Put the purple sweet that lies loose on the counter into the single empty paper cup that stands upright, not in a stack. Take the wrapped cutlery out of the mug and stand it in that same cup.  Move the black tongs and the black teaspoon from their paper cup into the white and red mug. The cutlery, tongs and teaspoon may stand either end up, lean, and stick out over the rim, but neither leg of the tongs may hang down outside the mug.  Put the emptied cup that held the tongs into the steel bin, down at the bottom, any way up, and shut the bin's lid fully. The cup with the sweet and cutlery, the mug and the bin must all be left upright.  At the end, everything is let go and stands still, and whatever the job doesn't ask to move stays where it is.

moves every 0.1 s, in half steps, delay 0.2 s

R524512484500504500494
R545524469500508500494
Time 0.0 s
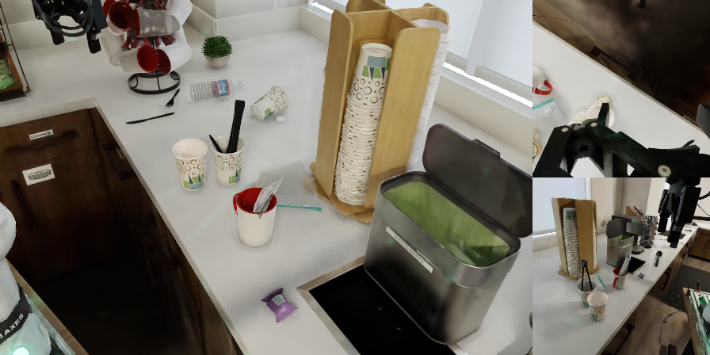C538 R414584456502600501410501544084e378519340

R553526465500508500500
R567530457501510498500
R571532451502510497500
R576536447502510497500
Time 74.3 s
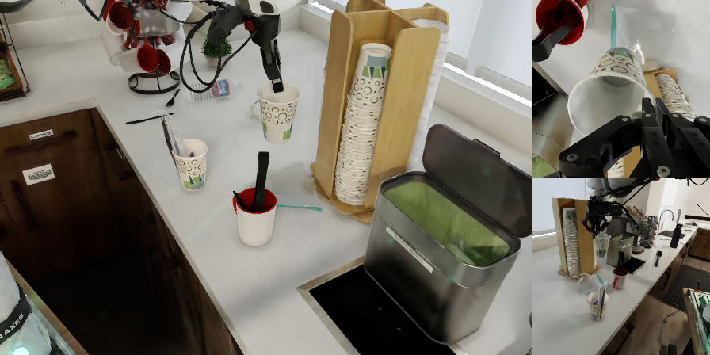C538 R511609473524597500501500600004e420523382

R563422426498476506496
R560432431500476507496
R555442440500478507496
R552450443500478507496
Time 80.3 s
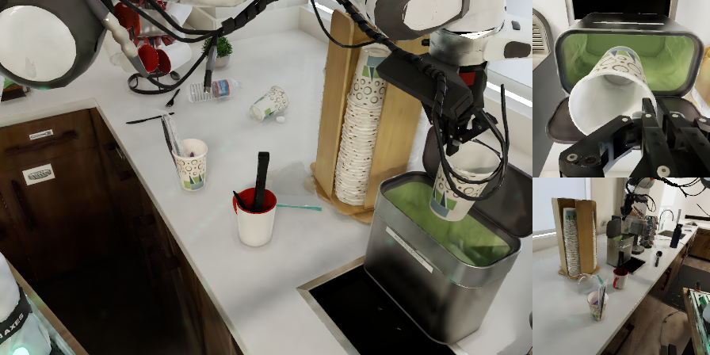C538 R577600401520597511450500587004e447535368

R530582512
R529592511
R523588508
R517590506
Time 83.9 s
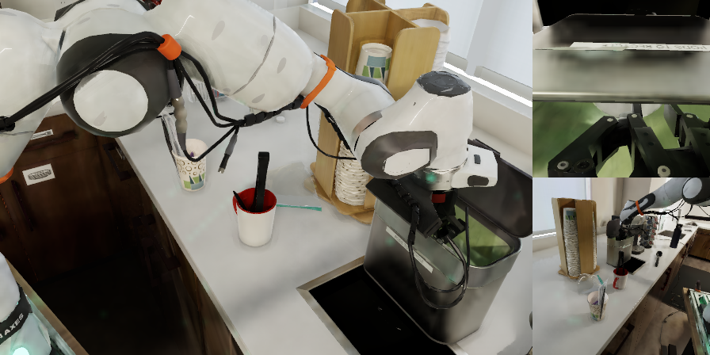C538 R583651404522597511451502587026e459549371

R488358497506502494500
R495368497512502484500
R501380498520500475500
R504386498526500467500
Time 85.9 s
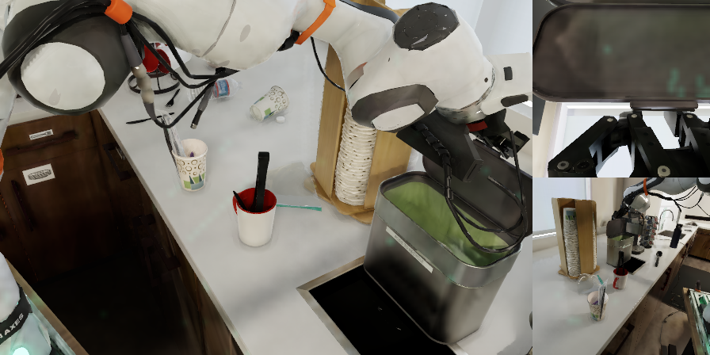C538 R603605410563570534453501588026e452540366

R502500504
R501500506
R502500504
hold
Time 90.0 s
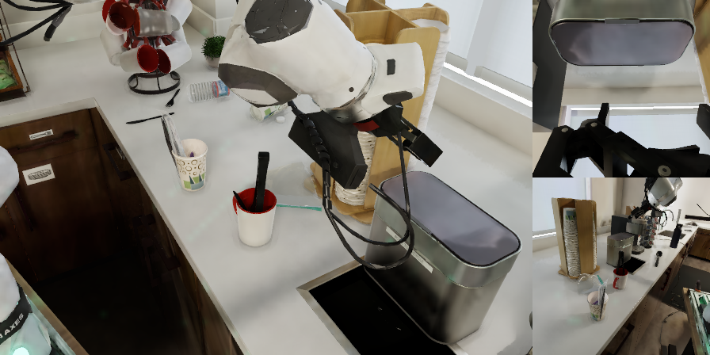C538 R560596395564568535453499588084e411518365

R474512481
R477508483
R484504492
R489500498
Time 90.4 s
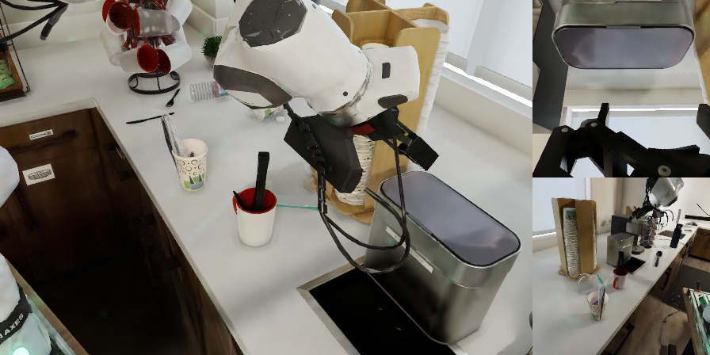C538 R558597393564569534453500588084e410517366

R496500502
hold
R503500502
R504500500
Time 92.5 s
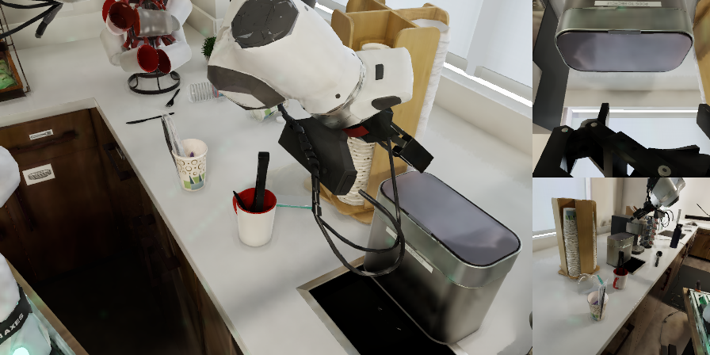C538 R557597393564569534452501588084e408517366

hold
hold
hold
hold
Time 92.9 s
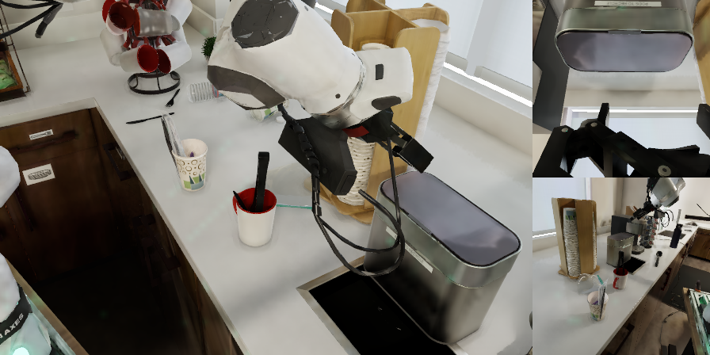C538 R557597393564569534452501588084e408517366

hold
hold
hold
hold
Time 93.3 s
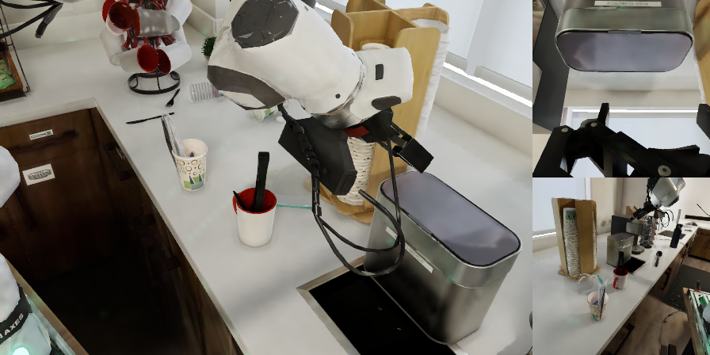C538 R557597393564569534452501588084e408517366

hold
hold
hold
hold
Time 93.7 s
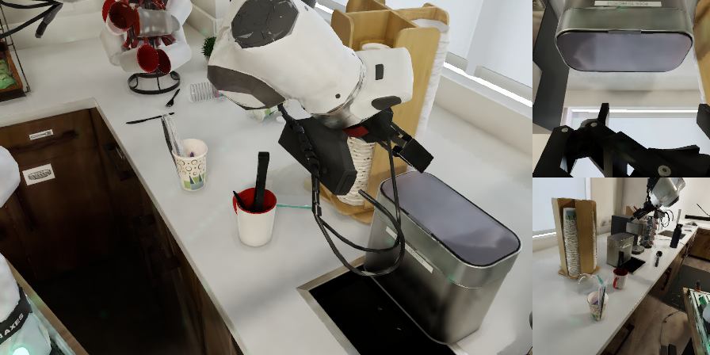C538 R557597393564569534452501588084e408517366

done
